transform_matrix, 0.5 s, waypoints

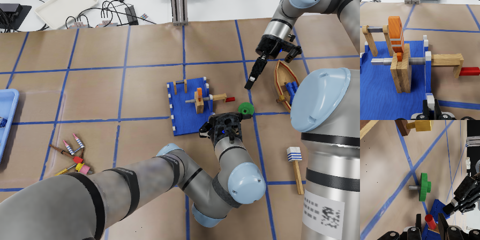R 636 -232 63, -74 48 -47, -42 23 88, 25. L 521 -104 46, 78 9 -61, 12 -99 0, 10. Camera 226 -16 698, 41 4 -91, -2 -100 -5
right matrix: -0.528 -0.417 -0.740 0.636 -0.849 0.228 0.477 -0.232 -0.030 0.880 -0.474 0.063; gripper: 0.025
left matrix: 0.610 0.117 0.784 0.521 0.071 -0.993 0.094 -0.104 0.789 -0.002 -0.614 0.046; gripper: 0.010

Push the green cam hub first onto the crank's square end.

right matrix: -0.515 -0.381 -0.768 0.637 -0.857 0.259 0.446 -0.237 0.029 0.888 -0.459 0.056; gripper: 0.026
left gripper: 0.000
